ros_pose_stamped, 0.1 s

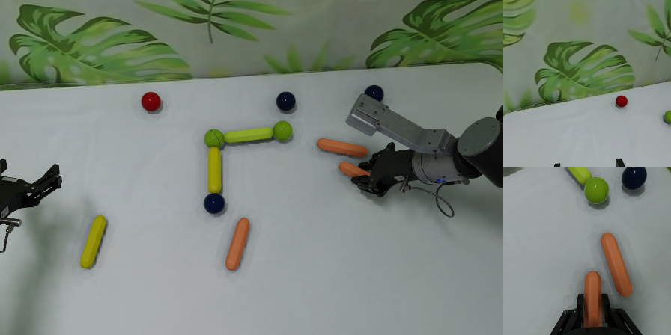R 451 -186 19, 32 41 -86, 79 -61 0, 21. L 468 320 147, 78 -23 -58, -28 -96 0, 70. Camera 115 49 830, 42 -6 -91, -14 -99 0
right_pose: {position: {x: 0.4508, y: -0.1857, z: 0.0187}, orientation: {x: -0.864, y: -0.425, z: -0.242, w: 0.116}}
right_gripper: {position: 0.0213}
left_pose: {position: {x: 0.4683, y: 0.3197, z: 0.1469}, orientation: {x: 0.881, y: -0.123, z: 0.451, w: 0.066}}
left_gripper: {position: 0.0704}

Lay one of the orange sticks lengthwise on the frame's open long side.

right_pose: {position: {x: 0.4487, y: -0.1854, z: 0.0243}, orientation: {x: -0.865, y: -0.425, z: -0.238, w: 0.118}}
right_gripper: {position: 0.0142}
